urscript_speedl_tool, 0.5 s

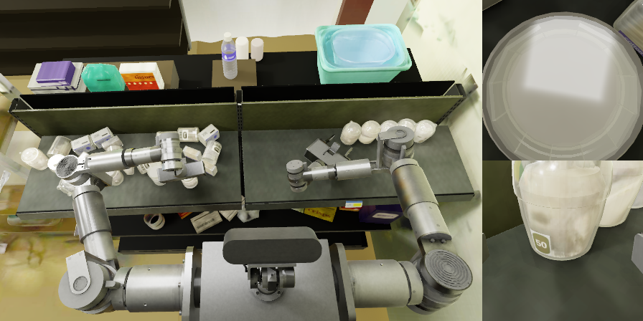R 380 1042 594, 67 25 70, 72 0 -69, 80. L -228 1016 452, -6 94 33, 98 0 19, 80. Camera 1086, -2 89 45, 100 2 0

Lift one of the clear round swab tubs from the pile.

speedl(in_tool([0.002, 0.000, 0.000, 0.00, 0.00, 0.00]), a=5) # right
rq_move(4) # right
speedl(in_tool([0.000, 0.000, 0.000, 0.00, 0.00, 0.00]), a=5) # left
rq_move(20) # left
